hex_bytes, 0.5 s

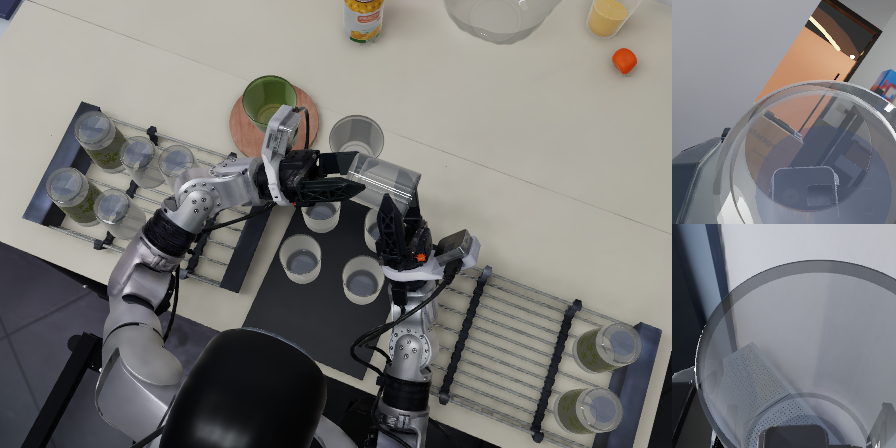R 68 750 274, -18 -73 66, 33 59 74, 58. L 30 747 293, 91 -40 -9, -32 -57 -76, 54. Camera 1020, 0 95 30, 100 0 0

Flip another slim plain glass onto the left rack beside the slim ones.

8BC7FA6F07DB74481A00081C80870C8B06C087DD60
